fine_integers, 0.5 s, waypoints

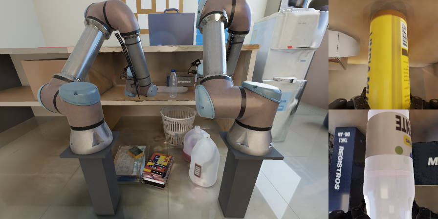R 712 -265 169, 97 -17 -20, 17 98 0, 68. L 710 270 123, 94 16 -31, -18 98 0, 58. Camera -461 3 333, 92 3 -38, 2 -100 -1
71163,-26456,16931,1538,17644,-1268,6752,70953,27028,12343,-1692,18811,1159,5751

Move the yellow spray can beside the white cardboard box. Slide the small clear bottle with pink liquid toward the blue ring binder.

71151,-26497,16363,1545,17692,-1296,2753,71001,27044,11675,-1661,18833,1156,1750
